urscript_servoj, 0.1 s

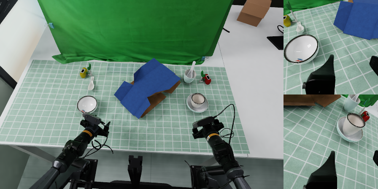R joints 8 43 -13 -18 14 -7, 231 -280 122, 78 4 -63, 33 -88 35, 77. L joints -17 41 -7 -7 3 12, 217 231 102, 78 -24 -57, -34 -94 -8, 74. Camera -121 29 938, 52 1 -85, 6 -100 3
servoj([0.1418, 0.7590, -0.2246, -0.3223, 0.2386, -0.1139]) # right
rq_move(59) # right
servoj([-0.2940, 0.7174, -0.1171, -0.1242, 0.0563, 0.2085]) # left
rq_move(66) # left

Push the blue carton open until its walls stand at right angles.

servoj([0.1527, 1.0508, -0.3296, -0.5018, -0.0116, -0.3052]) # right
rq_move(98) # right
servoj([-0.3627, 1.0675, -0.1878, 0.1309, -0.1964, 0.0507]) # left
rq_move(108) # left
